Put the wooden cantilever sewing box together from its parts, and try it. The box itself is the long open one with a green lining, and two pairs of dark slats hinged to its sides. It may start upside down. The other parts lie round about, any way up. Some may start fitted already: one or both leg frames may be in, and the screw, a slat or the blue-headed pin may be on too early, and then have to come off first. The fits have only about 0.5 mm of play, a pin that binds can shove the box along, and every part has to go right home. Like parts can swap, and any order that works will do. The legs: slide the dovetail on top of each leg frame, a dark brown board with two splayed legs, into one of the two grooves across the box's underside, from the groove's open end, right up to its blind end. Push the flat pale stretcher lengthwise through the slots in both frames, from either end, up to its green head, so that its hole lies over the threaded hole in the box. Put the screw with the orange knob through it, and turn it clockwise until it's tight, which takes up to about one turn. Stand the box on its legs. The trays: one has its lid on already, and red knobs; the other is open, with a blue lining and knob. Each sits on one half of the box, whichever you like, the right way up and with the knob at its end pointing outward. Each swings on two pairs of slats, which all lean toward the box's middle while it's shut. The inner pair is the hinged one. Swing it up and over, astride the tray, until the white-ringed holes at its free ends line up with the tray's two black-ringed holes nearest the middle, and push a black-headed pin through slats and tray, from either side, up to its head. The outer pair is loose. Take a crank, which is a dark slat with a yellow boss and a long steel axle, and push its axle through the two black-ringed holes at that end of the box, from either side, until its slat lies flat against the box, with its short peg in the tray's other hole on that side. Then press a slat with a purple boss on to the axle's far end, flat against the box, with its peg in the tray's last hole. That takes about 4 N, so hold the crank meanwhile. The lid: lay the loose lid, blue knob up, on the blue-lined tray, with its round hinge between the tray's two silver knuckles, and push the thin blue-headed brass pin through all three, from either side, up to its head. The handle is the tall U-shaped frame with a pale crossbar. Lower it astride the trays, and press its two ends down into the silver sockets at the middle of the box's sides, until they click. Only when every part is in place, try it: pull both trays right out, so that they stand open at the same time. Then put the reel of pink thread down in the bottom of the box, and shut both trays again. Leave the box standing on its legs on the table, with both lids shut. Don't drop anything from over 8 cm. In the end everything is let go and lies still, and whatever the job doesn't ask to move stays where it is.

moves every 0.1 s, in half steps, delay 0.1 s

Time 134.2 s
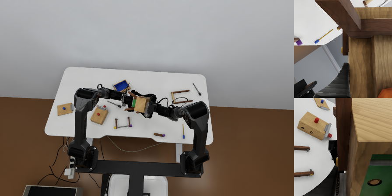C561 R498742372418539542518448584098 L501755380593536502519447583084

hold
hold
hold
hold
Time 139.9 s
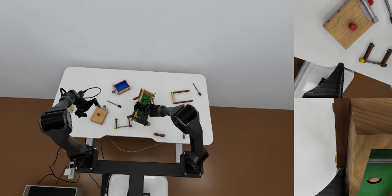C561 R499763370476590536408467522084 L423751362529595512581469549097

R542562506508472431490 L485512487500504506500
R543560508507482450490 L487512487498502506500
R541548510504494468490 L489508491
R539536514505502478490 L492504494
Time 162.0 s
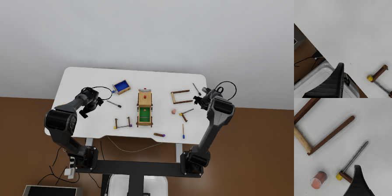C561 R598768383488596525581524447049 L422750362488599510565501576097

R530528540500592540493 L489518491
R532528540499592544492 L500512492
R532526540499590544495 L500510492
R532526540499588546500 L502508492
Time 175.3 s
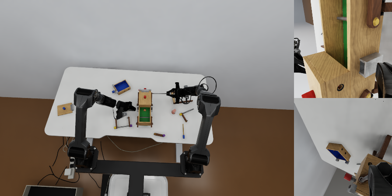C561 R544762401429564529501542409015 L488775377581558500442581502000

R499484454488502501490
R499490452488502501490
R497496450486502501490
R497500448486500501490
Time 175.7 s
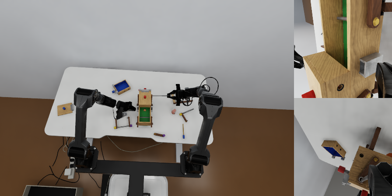C561 R544759394429566526500536407015 L488775377581558500442581502000

R497506448486500501490
R497512446488500501490
R497518448488500501490
R495522452488500501490
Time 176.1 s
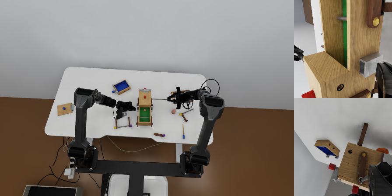C561 R544759387429567521499530405015 L488775377581558500442581502000

R496522462492500500490
R498520470494500498490
R499514480
R499510488
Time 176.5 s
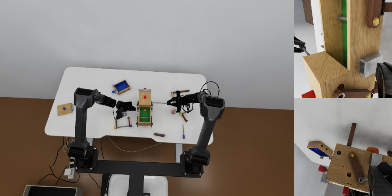C561 R544761382429568519500526404015 L488775377581558500442581502000

R498508492
R498508492
R500508494
R498506494
R498506496
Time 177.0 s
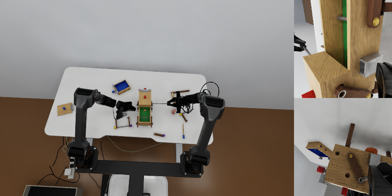C561 R544762382429568518500526403015 L488775377581558500442581502000

R498504496
hold
hold
hold
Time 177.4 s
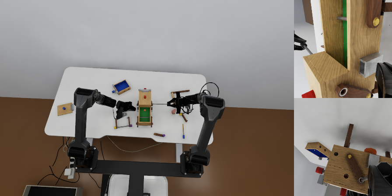C561 R544762381429568518499526403015 L488775377581558500442581502000

hold
R498500502
R492500502
R490500503
R488500503
R492500500
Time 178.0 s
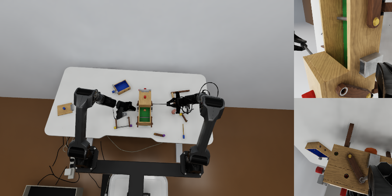C561 R543762381429568519500526403015 L488775377581558500442581502000

hold
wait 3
R496498502 L504500500
R490498505 L508500500
R486498505 L508500502
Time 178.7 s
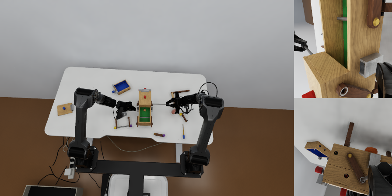C561 R542762381429568519500526403015 L488775377582558500442581503000

R482498505 L506500504
R486498503 L504502504
R480498503 L502502506
R478498503 L500502506
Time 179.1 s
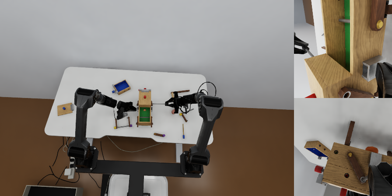C561 R540762381430569519500527404015 L489775376582558499442582502000

R478500503 L500500506
R480500501 L500500506
R478500501 L500500506
R478500501 L500500504
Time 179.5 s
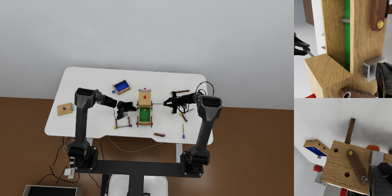C561 R537762381430569519500527404015 L489775376582558499442582502000

R478498501
R480498501498502502490
R480500501
R480498501
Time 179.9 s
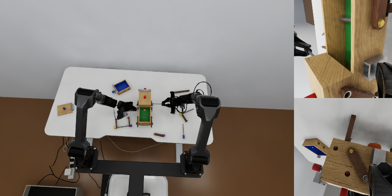C561 R534762381430569519500526404015 L489775377582558500442582502000

R478498501
R478498501
R476500501
R476498501
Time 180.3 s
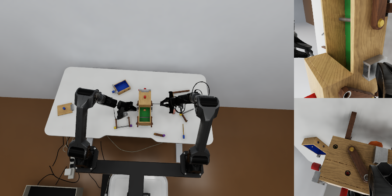C561 R532762381430569519500526404015 L489775377582558500442582502000

R476498501
R478498501
R478498501
R478498503
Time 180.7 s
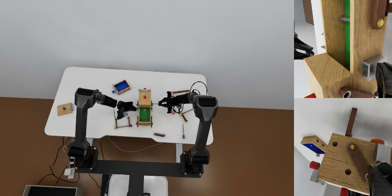C561 R529762381430569519500526404015 L489775377582558500442582502000

R478498503
R478498503
R484498503
R490498503
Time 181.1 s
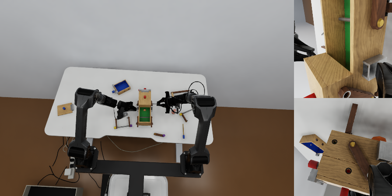C561 R526762381430569519500526403015 L489775377582558500442582502000

R494498502
R496498502
R496498502
R496498502
R496498502
R496498502
hold
